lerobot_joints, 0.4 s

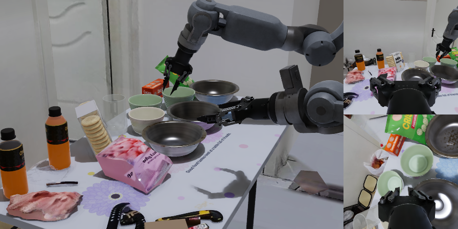R joints -24 91 5 65 93 1 82, 688 -102 97, 43 -8 -90, -86 -35 -38, 24. L joints 109 -73 -34 -130 -15 14 -1, 421 216 177, 95 -15 -27, -16 -99 -1, 102. Camera 58 1172 575, 40 -84 -37, -90 -43 0
{"right_j1.pos": -23.9, "right_j2.pos": 91.5, "right_j3.pos": 4.5, "right_j4.pos": 64.9, "right_j5.pos": 92.9, "right_j6.pos": 1.4, "right_j7.pos": 82.5, "right_grip.pos": 24, "left_j1.pos": 109.2, "left_j2.pos": -72.7, "left_j3.pos": -34.4, "left_j4.pos": -129.5, "left_j5.pos": -14.9, "left_j6.pos": 14.2, "left_j7.pos": -0.9, "left_grip.pos": 100}

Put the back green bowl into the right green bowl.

{"right_j1.pos": -20.2, "right_j2.pos": 90.8, "right_j3.pos": 1.4, "right_j4.pos": 59.0, "right_j5.pos": 97.5, "right_j6.pos": 4.9, "right_j7.pos": 80.9, "right_grip.pos": 24, "left_j1.pos": 109.2, "left_j2.pos": -72.7, "left_j3.pos": -34.4, "left_j4.pos": -129.5, "left_j5.pos": -14.9, "left_j6.pos": 14.2, "left_j7.pos": -0.9, "left_grip.pos": 100}
